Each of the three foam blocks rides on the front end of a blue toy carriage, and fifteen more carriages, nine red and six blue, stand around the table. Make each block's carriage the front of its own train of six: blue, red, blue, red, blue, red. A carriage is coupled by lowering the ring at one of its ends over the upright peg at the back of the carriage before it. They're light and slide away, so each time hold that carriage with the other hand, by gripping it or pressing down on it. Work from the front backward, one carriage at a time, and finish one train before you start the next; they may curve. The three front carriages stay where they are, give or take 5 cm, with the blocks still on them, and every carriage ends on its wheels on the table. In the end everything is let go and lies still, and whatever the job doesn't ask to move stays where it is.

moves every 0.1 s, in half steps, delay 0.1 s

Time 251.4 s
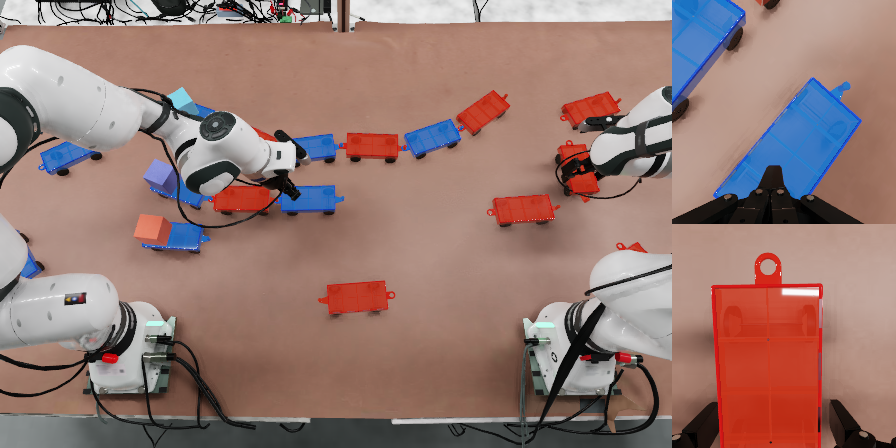C570 R664756373500600500600500505089e653597306 L470747361533594501562480424000e378604326

R496500502500500500460 L520526502
R498498502500500500460 L520524502
R498498502500500500460 L520524502
R498498500500500500460 L520524502
R498498500498500500460 L520524502
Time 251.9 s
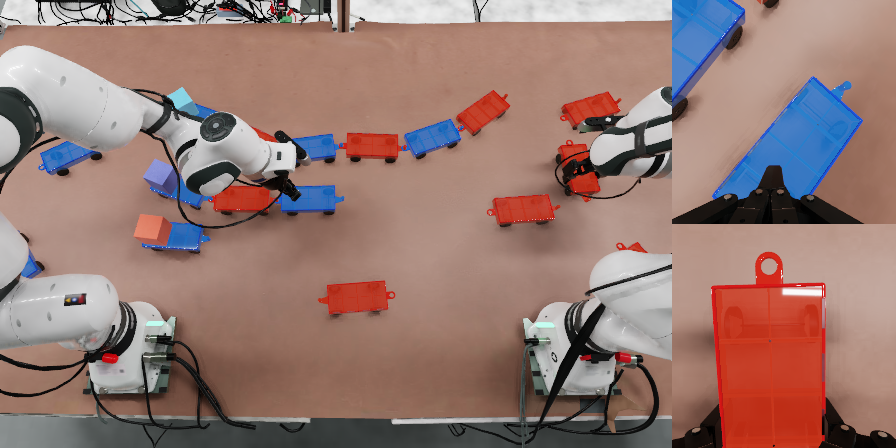C570 R664756373500600500600500505072e653598307 L470748361533594501562480424000e378604326

R498498500498500500460 L520522502
L518522500
R496498498 L518522500
R496498498 L518522500
R496498498 L518522500
R496498498 L518522500
R496498498 L516522500
R496498498 L512522496
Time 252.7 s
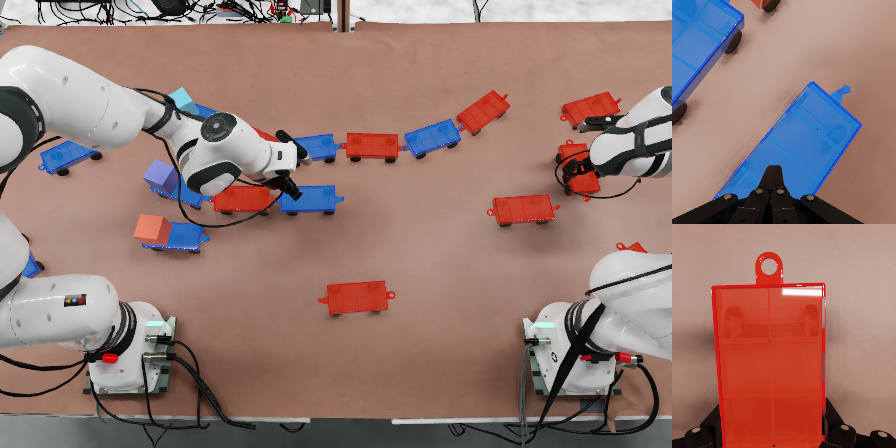C570 R664756374500600500600500505072e653598307 L471748362534594502561479424000e379605327

R498498498 L506522494
L500522490
L496522488
L494522488
L494522488
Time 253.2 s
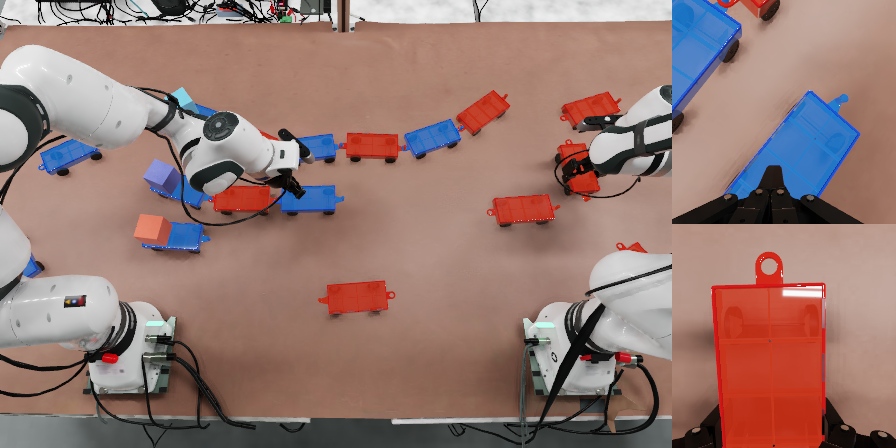C570 R664756374500600500600500505072e652597306 L473748363535594502561479424000e379606328

L494522488
L494522488
L494522488
L494522488
L494522488
R500480496 L494522488
R500462496 L494522488
R496434496 L494522488
R494406500 L494522488
R498416498504494498490 L494522488
R486414494504488498490 L494522488
R470418487504482498490 L494522488
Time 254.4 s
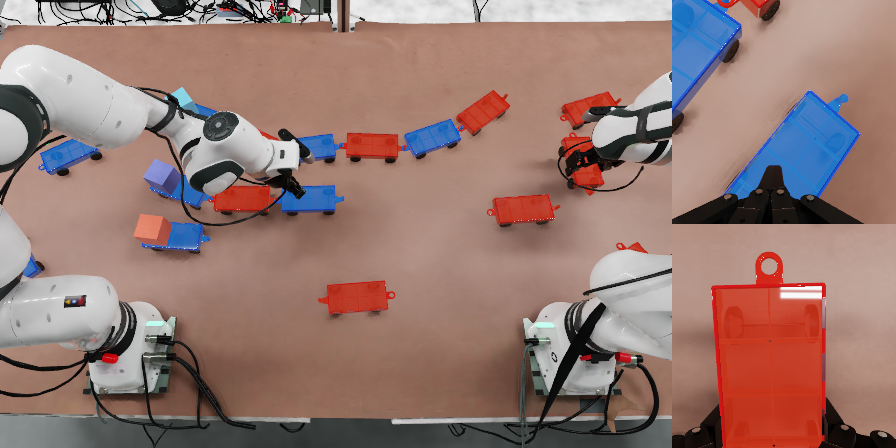C570 R662747375499600499600501503072e647594301 L473748363535594502561479424000e379606328

R454418481504478498490 L494522488
R466436479504482498490 L494522488
R456446477504478496490 L494522488
R442456475504472496490 L494522488
R424460477502468498490 L494522488
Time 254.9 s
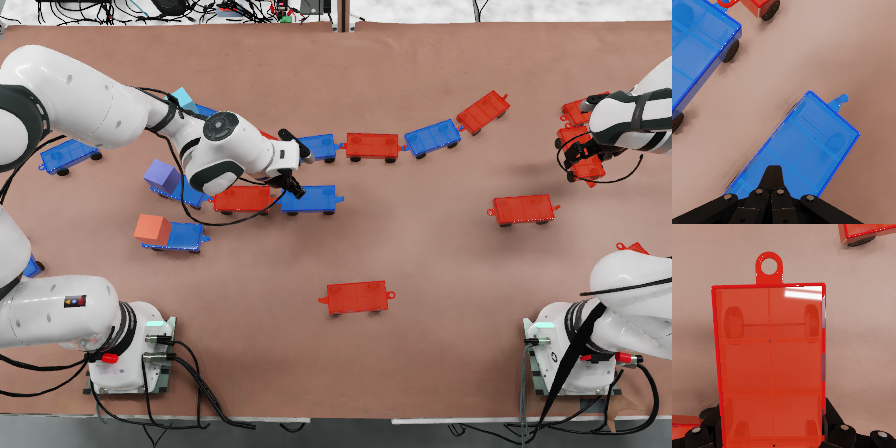C570 R653735374499600499599502514072e636589291 L473748363535594502561479424000e379606328

R440468479502474498490 L494522488
R438472481504472496490 L494522488
R436476481504470498490 L494522488
R424480479504466498490 L494522488
R442482483504472498490 L494522488
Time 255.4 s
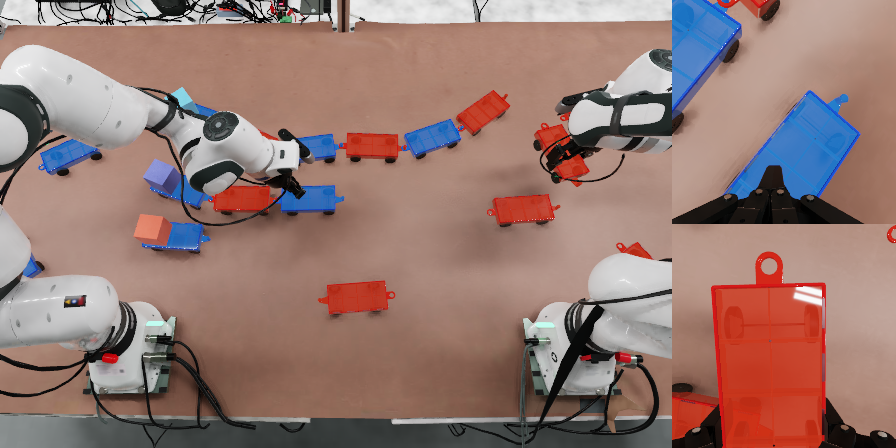C570 R639732373499600498596502529072e630588286 L473748363535594502561479424000e379606328

R440484483504472498490 L494522488
R436488483504470498490 L494522488
R424490483504466498490 L494522488
R442490485504472498490 L494522488
R440490485504472498490 L494522488
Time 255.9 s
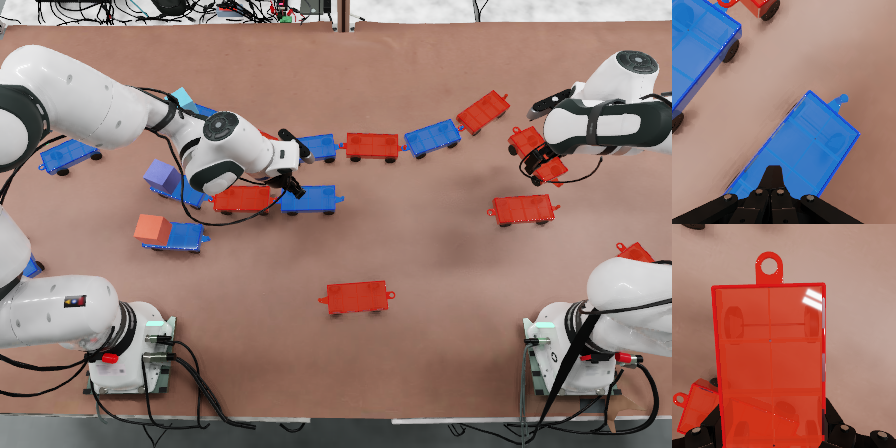C570 R622731371499600498589502546072e626588283 L473748363535594502561479424000e379606328

R438490485504470498490 L494522488
R426490485504466498490 L494522488
R442490487504474498490 L494522488
R438490489504472500490 L494522488
R434488493504470500490 L494522488
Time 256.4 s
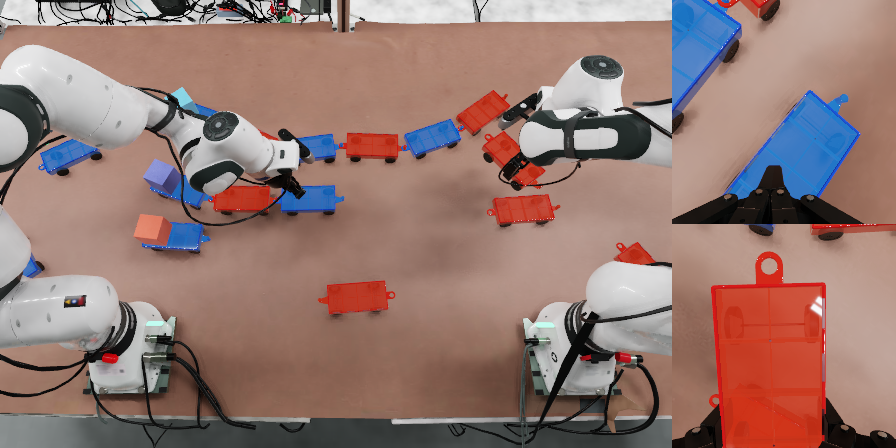C570 R610731369500600498581501558072e624588282 L473748363535594502561479424000e379606328

R422488495504466500490 L494522488
R438488499504472500490 L494522488
R434490499504472500490 L494522488
R430492499502470500490 L494522488
R418494499502466500490 L494522488
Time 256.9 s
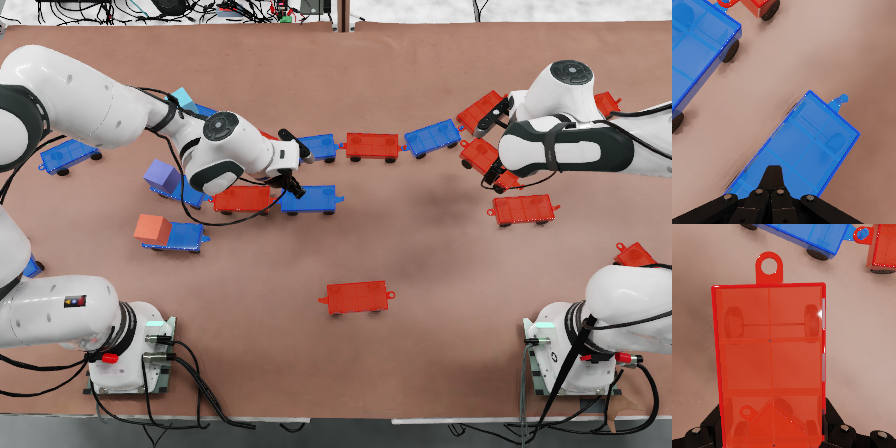C570 R595730366500600499570500571072e622588281 L473748363535594502561479424000e379606328

R436496503502470500490 L494522488
R432500505500468500490 L494522488
R428504505500468500490 L494522488
R414504505500464502490 L494522488
R428506505498472502490 L494522488
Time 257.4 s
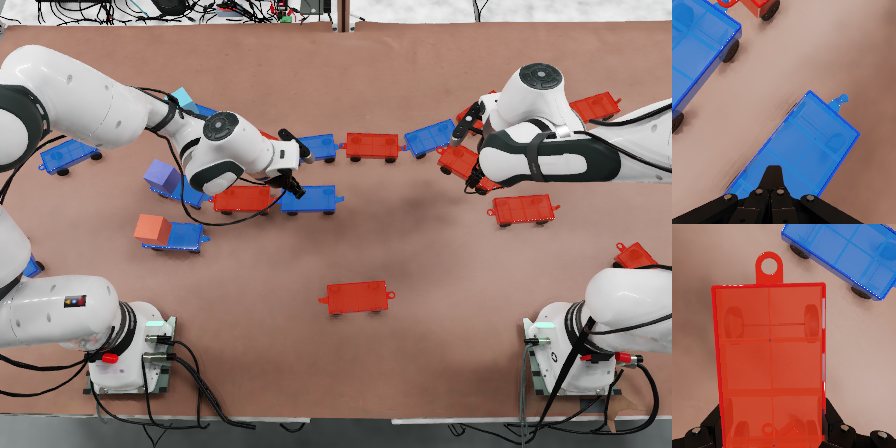C570 R581729365501600500556499583072e621589282 L473748363535594502561479424000e379606328

R424504505498472502490 L494522488
R420504505500470502490 L494522488
R408504506500468502490 L494522488
R424504505500474502490 L494522488
R420504503498474502490 L494522488
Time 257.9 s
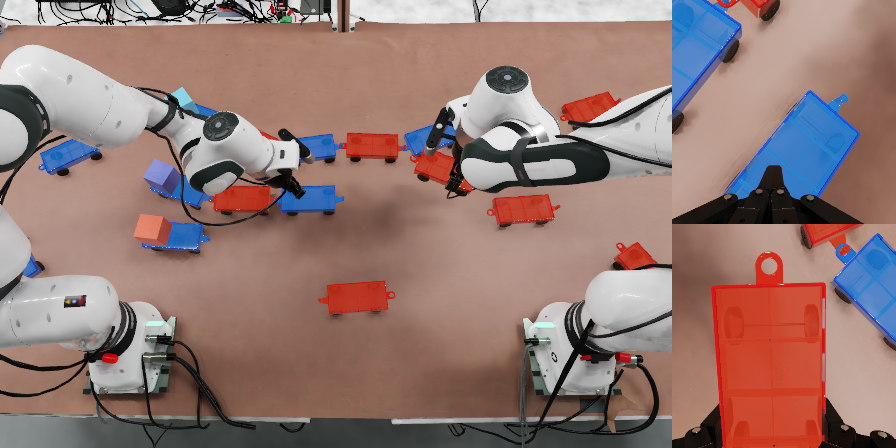C570 R567729363500600500541500591072e621590289 L473748363535594502561479424000e379606328

R416504505498472502490 L494522488
R406504506500470502490 L494522488
R420504505500476502490 L494522488
R416506503498476502490 L494522488
R414508503498474502490 L494522488
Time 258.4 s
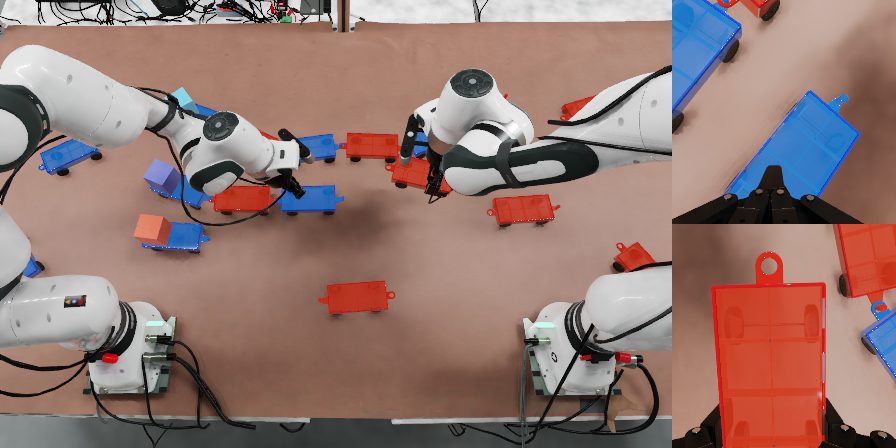C570 R553730362501600500525500597072e621592297 L473748363535593502561479424000e379606328

R402510504500470502490 L494522488
R420510505500476502490 L494522488
R418518505498476504490 L494522488
R416524509500474502490 L494522488
R414528511500474502490 L494522488
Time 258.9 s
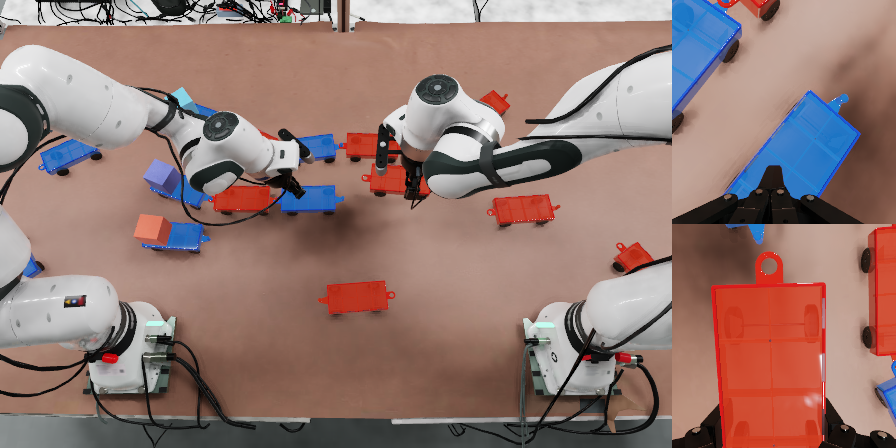C570 R539732361501600500509500600072e618597307 L473748363535593502561479424000e379606328

R424526509500478502490 L494522488
R442536511498486504490 L494522488
R460540515500490504490 L494522488
R472540516500492502490 L494522488
R476536514502494504490 L494522488
